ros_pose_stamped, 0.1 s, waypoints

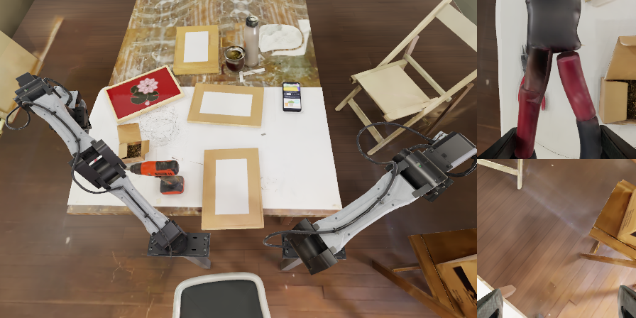R 135 -446 304, 33 -54 -78, -76 -64 11, 78. L 354 574 203, 26 14 -96, 19 -98 -9, 54. Camera -148 2 933, 46 3 -89, 2 -100 -2
right_pose: {position: {x: 0.1351, y: -0.4459, z: 0.3038}, orientation: {x: 0.862, y: -0.381, z: 0.277, w: 0.188}}
right_gripper: {position: 0.0783}
left_pose: {position: {x: 0.3544, y: 0.5740, z: 0.2031}, orientation: {x: -0.985, y: -0.088, z: -0.137, w: 0.058}}
left_gripper: {position: 0.0539}

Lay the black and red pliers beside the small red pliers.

right_pose: {position: {x: 0.1344, y: -0.4453, z: 0.3046}, orientation: {x: 0.860, y: -0.381, z: 0.280, w: 0.190}}
right_gripper: {position: 0.0786}
left_pose: {position: {x: 0.3735, y: 0.5895, z: 0.0910}, orientation: {x: -0.989, y: -0.049, z: -0.135, w: 0.019}}
left_gripper: {position: 0.0130}
